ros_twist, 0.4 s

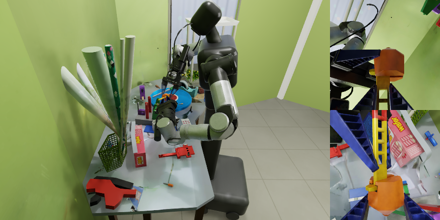R 259 105 273, 24 62 -75, 97 -13 20, 44. L 254 147 289, 21 -98 3, 85 17 -49, 18. Camera 58 1124 886, 17 -81 -57, -98 -20 0

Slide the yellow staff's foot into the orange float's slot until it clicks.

right_twist: {linear: {x: 0.000, y: 0.000, z: 0.000}, angular: {x: 0.00, y: 0.00, z: 0.00}}
right_gripper: {position: 0.000}
left_twist: {linear: {x: 0.012, y: 0.002, z: -0.007}, angular: {x: 0.00, y: 0.00, z: 0.00}}
left_gripper: {position: 0.000}
